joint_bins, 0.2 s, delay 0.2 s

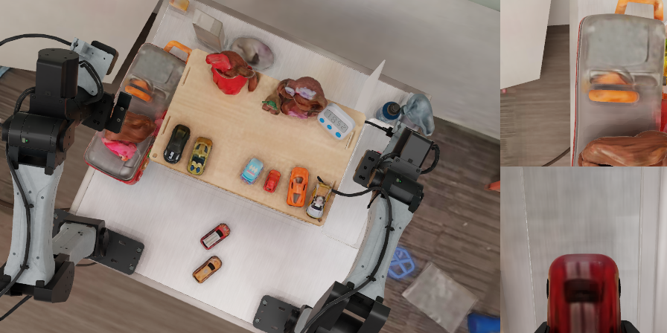R joints -5 98 69 -49 -6 -1, 350 -239 87, 20 9 -98, -4 -99 -10, 28. L joints 13 77 97 -84 7 12, 274 272 313, 46 -2 -89, -1 -100 1, 98. Camera 181 -43 1567, 5 2 -100, 38 -93 0

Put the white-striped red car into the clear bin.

128 131 124 135 128 128 0 128 128 128 128 128 128 255
